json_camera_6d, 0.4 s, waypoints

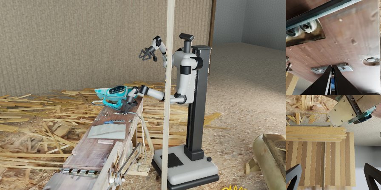R -10 -316 2167, -75 66 -4, 34 34 -88, 89. L -133 134 1897, -34 94 6, 83 33 -46, 4. Camera 818, 0 -94 -34
{"right": {"position": [-0.010, -0.316, 2.167], "rotation": [0.564, 0.674, 0.477, 0.338, 0.338, -0.878], "gripper": 0.089}, "left": {"position": [-0.133, 0.134, 1.897], "rotation": [0.449, 0.103, 0.888, 0.828, 0.325, -0.457], "gripper": 0.004}}

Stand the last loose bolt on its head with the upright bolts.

{"right": {"position": [-0.010, -0.316, 2.167], "rotation": [0.564, 0.674, 0.477, 0.338, 0.338, -0.878], "gripper": 0.089}, "left": {"position": [-0.150, 0.110, 1.891], "rotation": [0.238, -0.262, 0.935, 0.893, 0.438, -0.104], "gripper": 0.000}}
